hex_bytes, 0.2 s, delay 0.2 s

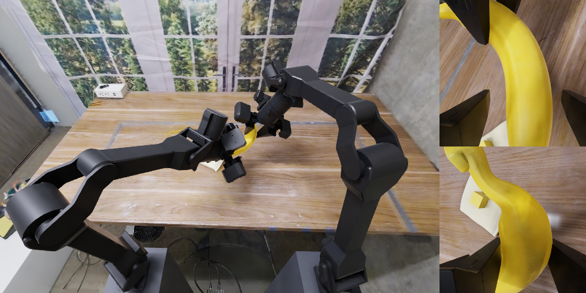R 94 474 502, -42 89 17, 90 43 0, 30. L 39 492 450, 52 62 59, 40 44 -81, 56. Camera 626, -1 73 68, 100 2 0

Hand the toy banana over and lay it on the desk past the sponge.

800800800800800800FFF7B481C77880080080058C
